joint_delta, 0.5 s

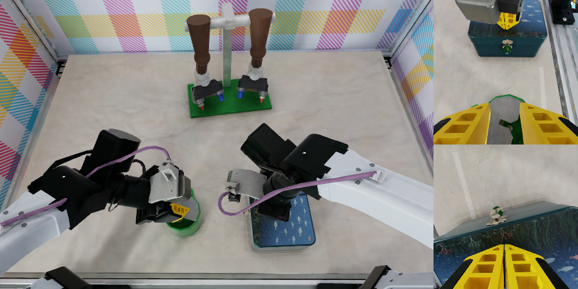R joints 45 87 61 -56 -7 -32, 189 -91 90, 1 19 -98, 98 -22 -3, 0. L joints -29 67 42 -33 40 46, 183 82 132, 3 -76 -65, -100 -5 2, 29. Camera 1 -3 701, 49 2 -87, 0 -100 -2

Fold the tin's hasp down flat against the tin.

R457460574428532556531 L500500500500500500499
